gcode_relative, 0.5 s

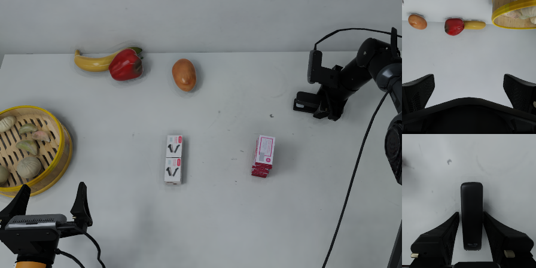R 468 -261 20, 3 26 -96, 98 -19 -2, 48. L 183 300 196, 98 4 -20, -5 100 -3, 100. Camera 3 2 830, 43 4 -90, 3 -100 -3

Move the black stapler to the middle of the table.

T1 G91 G1 X0.1 Y0.1 Z0.2 A-0.1 B0.2 C-0.2 S30.4
